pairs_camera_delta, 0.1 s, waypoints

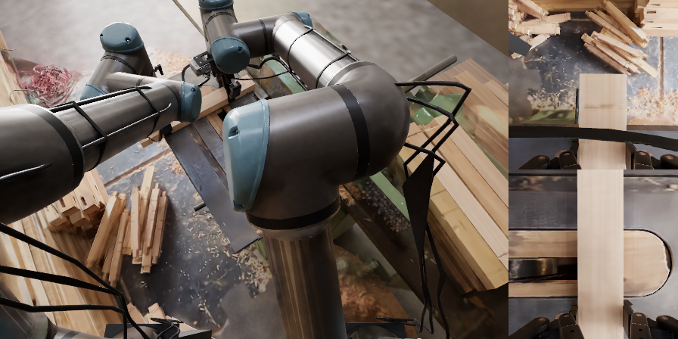R -83 -234 930, 0 44 90, -55 -75 37, 48. L -264 -125 881, 1 44 90, -56 -74 37, 48. Camera 755, -1 -44 -90

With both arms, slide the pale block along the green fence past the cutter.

R: position x=-6 y=-5 z=+7 rotation rx=-0.1 ry=+0.0 rz=+0.2 grip=-40 | L: position x=-7 y=-6 z=+5 rotation rx=-0.3 ry=-0.1 rz=+0.1 grip=-40
